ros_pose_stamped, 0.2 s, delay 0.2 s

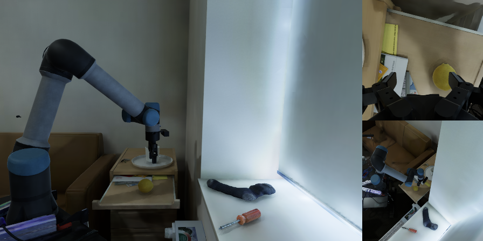R 558 -23 304, -1 -2 -100, -58 -81 2, 85. Camera -278 -852 670, 79 61 -13, 61 -79 2
pose: {position: {x: 0.5585, y: -0.0231, z: 0.3037}, orientation: {x: 0.953, y: -0.304, z: -0.002, w: 0.009}}
gripper: {position: 0.0849}

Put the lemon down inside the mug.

pose: {position: {x: 0.4827, y: -0.0502, z: 0.2847}, orientation: {x: 0.938, y: -0.347, z: 0.002, w: 0.001}}
gripper: {position: 0.0850}
